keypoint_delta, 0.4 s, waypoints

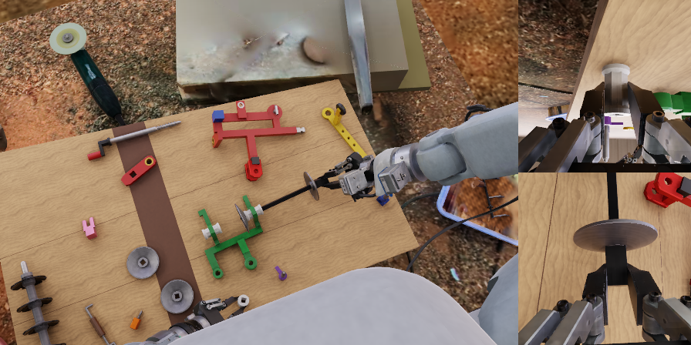R 144 1039 329, -66 75 9, -39 -44 81, 17. L -38 1071 65, 57 71 42, -60 0 80, 19. Camera 1213, 0 95 32, 100 0 0

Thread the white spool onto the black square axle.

R500500500493492514506507487 L500491502512499485490499514
